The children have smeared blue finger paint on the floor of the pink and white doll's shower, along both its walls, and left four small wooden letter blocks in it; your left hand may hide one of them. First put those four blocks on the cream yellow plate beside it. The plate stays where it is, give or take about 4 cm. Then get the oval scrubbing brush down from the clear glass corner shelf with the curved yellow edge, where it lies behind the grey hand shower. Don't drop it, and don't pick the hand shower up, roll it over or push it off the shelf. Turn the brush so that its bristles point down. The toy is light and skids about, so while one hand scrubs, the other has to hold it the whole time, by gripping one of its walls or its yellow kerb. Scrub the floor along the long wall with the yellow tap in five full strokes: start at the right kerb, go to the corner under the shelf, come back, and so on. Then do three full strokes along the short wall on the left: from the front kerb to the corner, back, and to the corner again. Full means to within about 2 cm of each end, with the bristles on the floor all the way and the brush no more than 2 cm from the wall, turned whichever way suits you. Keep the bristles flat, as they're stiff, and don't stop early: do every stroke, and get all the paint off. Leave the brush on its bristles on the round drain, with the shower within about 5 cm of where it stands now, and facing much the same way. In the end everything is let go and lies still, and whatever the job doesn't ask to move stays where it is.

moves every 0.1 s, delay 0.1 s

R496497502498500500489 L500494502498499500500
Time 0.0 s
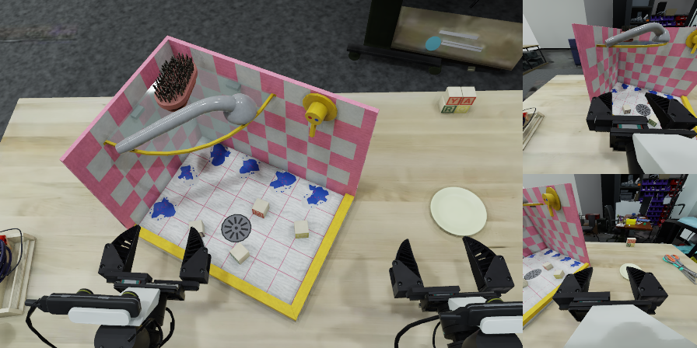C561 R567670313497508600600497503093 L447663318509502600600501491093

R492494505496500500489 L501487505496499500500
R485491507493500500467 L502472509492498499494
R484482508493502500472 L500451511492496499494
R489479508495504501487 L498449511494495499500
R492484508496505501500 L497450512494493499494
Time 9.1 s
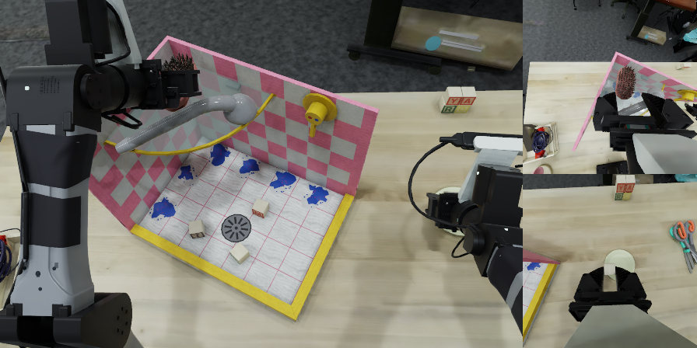C561 R586689340511576564599495489028 L455622364519571568598486487073

R520505510500494502490
R511507517500493502490
R502510519500492503490
R495509517500492503490
R493508514499493503490
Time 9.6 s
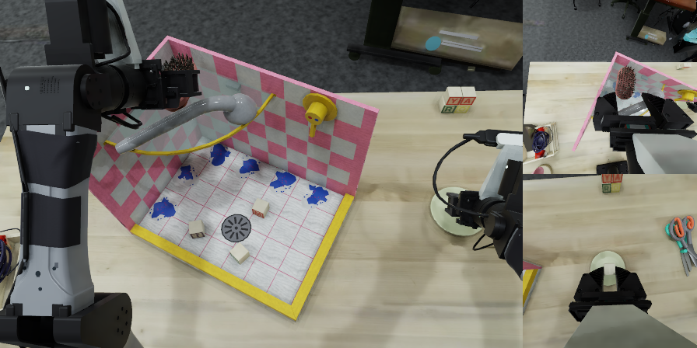C561 R596696342510579560599496489028 L455622364519571568598486487073

R493504514500494502490
R492504514500494502490
R491505511500494503490
R491504510500494503490
R490502509501494502490
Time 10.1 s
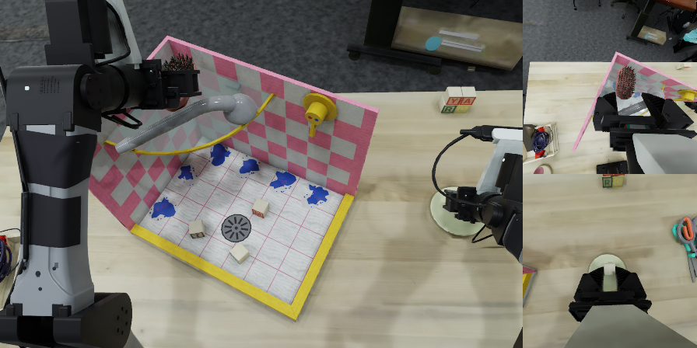C561 R597700346508582557599498490028 L455622364519571568598486487073

R490501509501494502490
R490502509501494502490
R491502510501494502490
R491500508501495502490
R491498507502495502490
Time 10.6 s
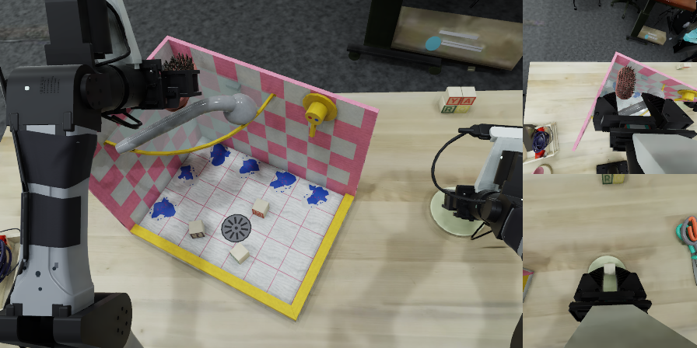C561 R597702347507583556600498490028 L455622364519571568598486487073

R491496506502495502490
R490497505502495502490
R490497505502495502490
R490497505502495502490
R491497505501495502490
R493498504501496501490
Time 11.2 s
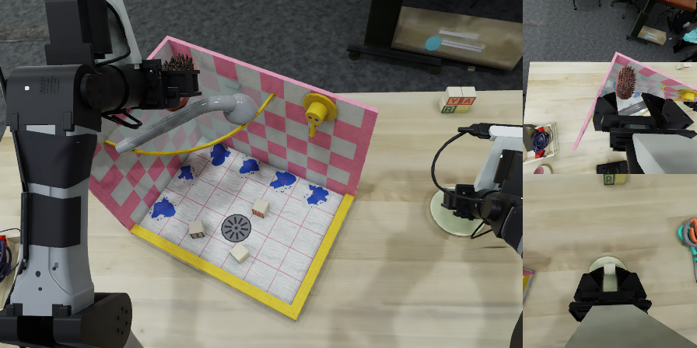C561 R596702348506582556600499492028 L455622364519571568598486487073

R495499502
R496501500
R498501499
hold
hold
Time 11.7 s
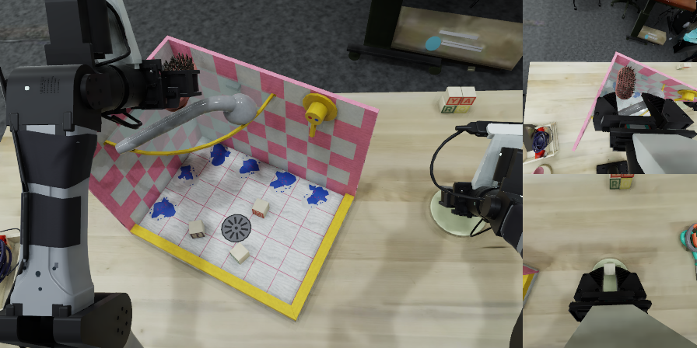C561 R595701349503582558600500495028 L455622364519571568598486487073

hold
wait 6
R501501499500501500516
R501501499500501500516
R500501499500501500511
hold
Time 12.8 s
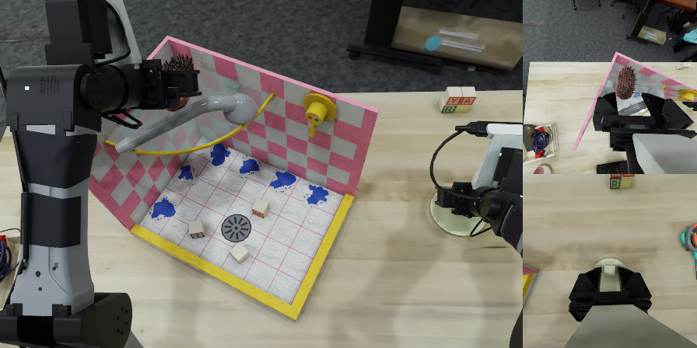C561 R595701349503582557600500495043 L455622364519571568598486487073

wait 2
R501497498
R501492498
R501481497
R502468498
R500454502505500499500
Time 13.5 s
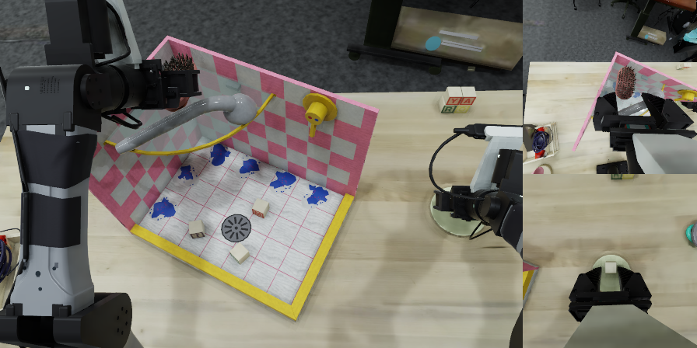C561 R593703346501585553600501495043 L455622364519571568598486487073

R499445507508499498500
R488454503508497498500
R477467499507495499500
R467479493505493499500
R463488486503494500500
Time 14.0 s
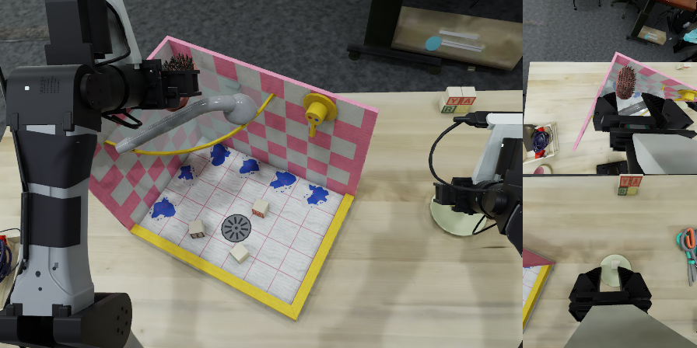C561 R588690346500582557600500500043 L455622364519571568598486487073

R461496481502494501500
R462497481501495501500
R463496483502495500505
R464495484503495500505
R465496483503496500500
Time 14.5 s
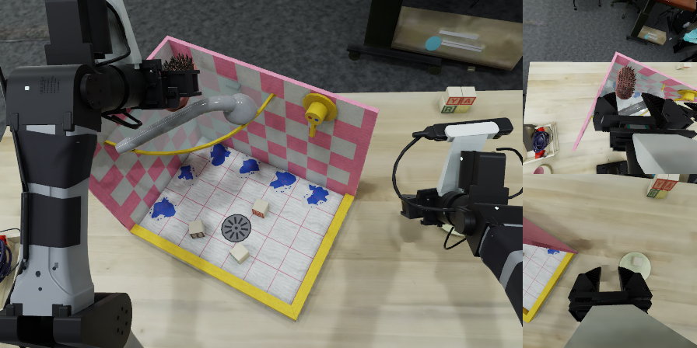C561 R569689340491581558599501514046 L455622364519571568598486487073

R466496484502496500500
R466496484502496500500
R466496484502496500500
R467497483503496501500
R467496485503497501500
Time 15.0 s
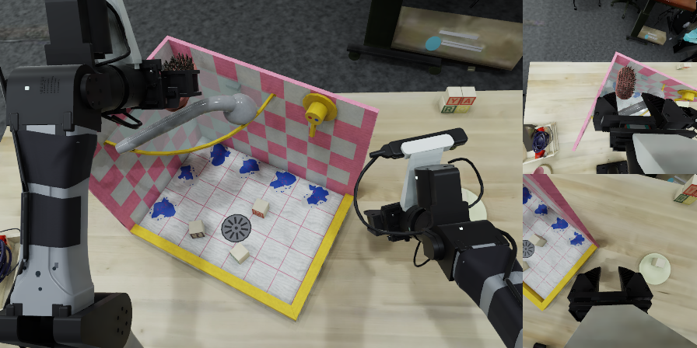C561 R551689335484580557597500526047 L455622364519571568598486487073

R467497484502497500505
R467497485502497500505
R468497485503497500500
R469497486503498501500
R469497486503497501500
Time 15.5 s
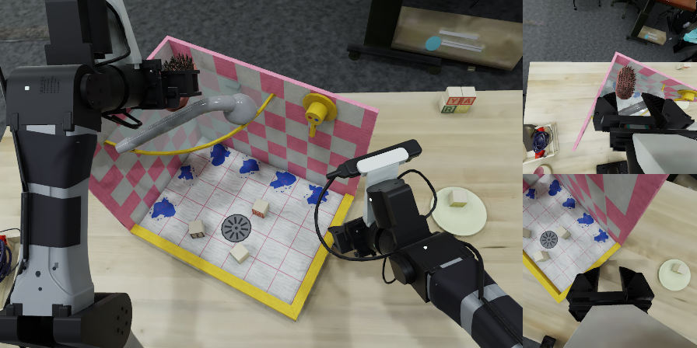C561 R534688329477579557593500537052 L455622364519571568598486487073

R469498487502497501500
R468500488502497500500
R467502489501498500500
R466504491500498500500
R465501494501498501500
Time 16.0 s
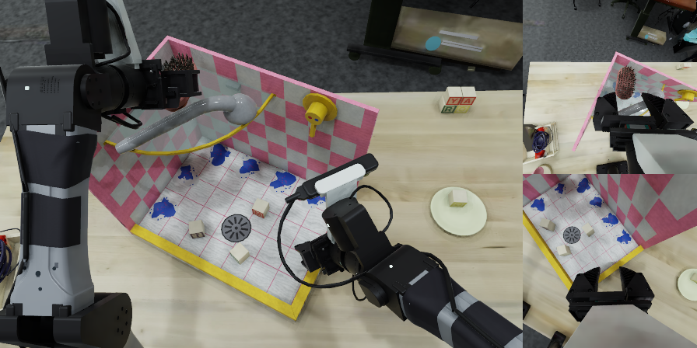C561 R517690322471579554588500547052 L455622364519571568598486487073

R462495497502497502500
R460491499503497503500
R460492499503497503500
R460493497503497503500
R461494497502497502500
